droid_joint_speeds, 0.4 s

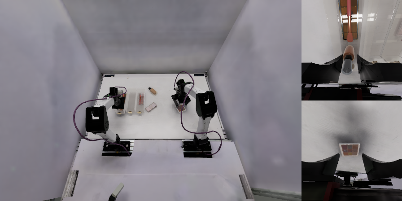R joints 13 115 82 -53 0 -6, 341 -226 40, 8 1 -100, 34 -94 2, 81. L joints 3 93 53 -27 2 5, 322 315 47, 41 -2 -91, -4 -100 0, 47. Camera -196 25 966, 54 2 -84, 0 -100 -2

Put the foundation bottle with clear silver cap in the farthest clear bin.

[0.00, 0.00, -0.01, 0.01, 0.00, -0.01, 0.00, 0.01, -0.06, 0.12, -0.27, 0.01, 0.01, 0.43]
